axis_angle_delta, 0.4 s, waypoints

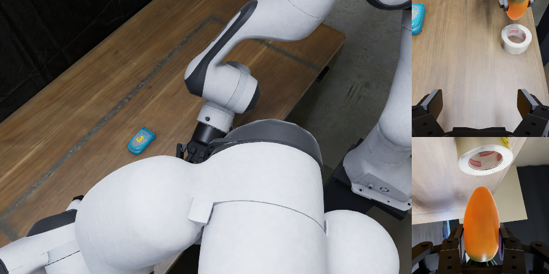R 377 129 116, -15 88 -45, -99 -9 14, 32. L 437 312 137, 0 -64 -76, -100 -1 0, 76. Camera 110 414 986, 31 -42 -86, -81 -59 0

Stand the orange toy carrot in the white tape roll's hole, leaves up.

right position: -1.6 0.2 -1.2; rotation: 0.76 -0.64 0.12 8.3; gripper: 0.0
left rotation: -0.01 0.80 0.60 0.1
